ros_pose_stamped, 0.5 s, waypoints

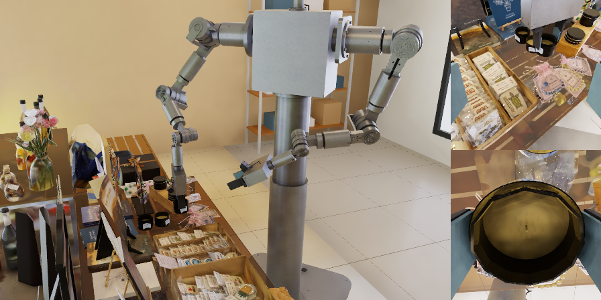R 237 -393 100, 0 3 -100, -76 -65 -2, 64. L 254 -133 258, 17 -84 -51, -98 -20 0, 82. Base. Camera 1574 505 916, -84 -43 -34, -46 89 0
right_pose: {position: {x: 0.2373, y: -0.3925, z: 0.1004}, orientation: {x: -0.907, y: 0.420, z: 0.008, w: 0.015}}
right_gripper: {position: 0.0635}
left_pose: {position: {x: 0.2539, y: -0.1329, z: 0.2576}, orientation: {x: 0.673, y: -0.550, z: 0.381, w: 0.315}}
left_gripper: {position: 0.0816}
base: {forward: 0.0000, left: 0.0000, turn_left: 0.000}

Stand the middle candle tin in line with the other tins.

right_pose: {position: {x: 0.2308, y: -0.4118, z: 0.0875}, orientation: {x: -0.909, y: 0.418, z: -0.001, w: 0.000}}
right_gripper: {position: 0.0528}
left_gripper: {position: 0.0817}
base: {forward: -0.0001, left: 0.0000, turn_left: 0.000}
